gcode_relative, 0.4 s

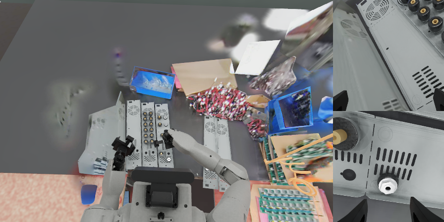R 471 -26 59, 0 1 -100, 95 32 0, 45. L 444 258 164, 78 1 -62, -32 -85 -41, 90. Camera 64 0 1345, 46 0 -89, 5 -100 2

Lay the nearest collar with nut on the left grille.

T1 G91 G1 X-6.1 Y3.5 Z-12.2 A-0.1 B0.2 C-0.5 S46.0
T2 G91 G1 X0.0 Y0.0 Z0.0 A0.0 B0.0 C0.0 S89.3
